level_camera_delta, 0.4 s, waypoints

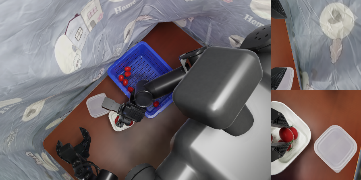R -74 1217 118, -26 97 -5, 37 15 92, 34. L -298 1099 47, -44 58 69, 84 -1 54, 103. Camera 1273, 0 98 22, 100 0 0

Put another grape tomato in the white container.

R500501502500500500514
